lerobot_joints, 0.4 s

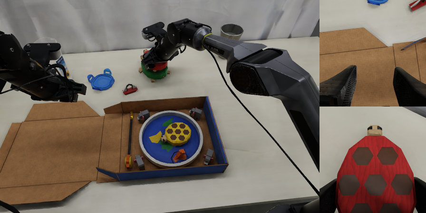R joints 26 150 -132 2 41 -6, 563 5 66, 48 30 -82, 53 -85 0, 81. L joints -4 82 -47 -6 35 8, 317 259 164, 40 -6 -92, -17 -99 -1, 44. Camera -49 37 548, 63 -4 -78, -9 -100 -2
{"right_j1.pos": 26.2, "right_j2.pos": 149.9, "right_j3.pos": -131.7, "right_j4.pos": 2.0, "right_j5.pos": 41.4, "right_j6.pos": -6.1, "right_grip.pos": 81, "left_j1.pos": -4.3, "left_j2.pos": 82.1, "left_j3.pos": -47.3, "left_j4.pos": -5.6, "left_j5.pos": 35.5, "left_j6.pos": 8.3, "left_grip.pos": 45}

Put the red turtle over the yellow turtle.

{"right_j1.pos": 27.3, "right_j2.pos": 138.8, "right_j3.pos": -119.4, "right_j4.pos": 3.9, "right_j5.pos": 44.2, "right_j6.pos": -15.6, "right_grip.pos": 75, "left_j1.pos": -4.3, "left_j2.pos": 82.1, "left_j3.pos": -47.3, "left_j4.pos": -5.6, "left_j5.pos": 35.5, "left_j6.pos": 8.3, "left_grip.pos": 45}
